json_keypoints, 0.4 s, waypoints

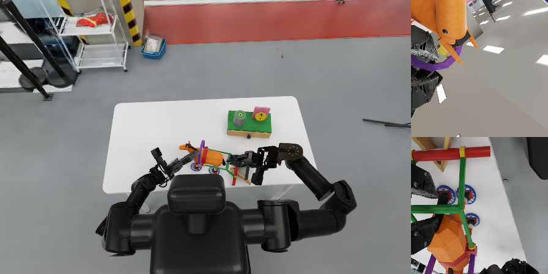R 377 -158 117, 20 69 -69, 17 67 72, 30. L 384 4 221, 26 -84 48, -65 22 73, 25. Camera -96 -15 1280, 47 -2 -88, -3 -100 0
{"right": {"points": [352.3, -241.3, 199.7, 372.5, -175.0, 98.6, 381.2, -141.4, 134.8]}, "left": {"points": [353.2, 104.7, 163.1, 369.8, 9.3, 237.4, 398.8, -0.7, 204.6]}}

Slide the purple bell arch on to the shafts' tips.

{"right": {"points": [351.6, -246.4, 205.4, 372.3, -180.2, 104.3, 380.9, -146.3, 140.9]}, "left": {"points": [345.5, 129.2, 162.8, 362.0, 33.7, 237.1, 391.2, 23.8, 204.2]}}
